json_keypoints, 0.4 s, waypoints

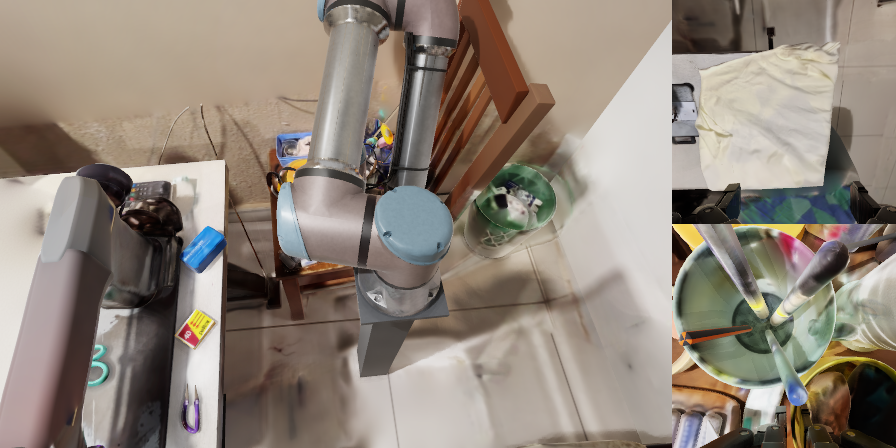R 43 -566 -257, -6 -2 -100, -93 -37 7, 13. L 376 337 413, 46 1 -89, 2 100 3, 87. Camera 142 14 765, -4 -49 -87, -99 10 -1
{"right": {"points": [51.2, -562.6, -137.7, 58.7, -559.4, -258.5, 28.3, -571.7, -256.3]}, "left": {"points": [320.6, 335.9, 519.8, 377.0, 390.9, 414.6, 374.7, 284.0, 411.9]}}

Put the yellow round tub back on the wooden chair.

{"right": {"points": [55.0, -560.5, -124.7, 62.8, -557.1, -245.6, 31.9, -569.5, -243.3]}}
